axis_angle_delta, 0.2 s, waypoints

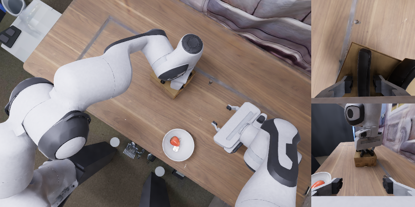R 586 -205 171, 17 83 -54, 98 -20 0, 77. L 682 39 98, 0 1 -100, -97 -23 0, 36. Camera 395 -4 961, 12 6 -99, 53 -85 1

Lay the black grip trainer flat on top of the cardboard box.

right position: 0.0 0.0 0.0; rotation: -0.85 -0.05 0.53 0.2; gripper: 7.8
left position: -0.1 0.0 0.5; rotation: -0.45 -0.81 -0.38 0.2; gripper: 3.5
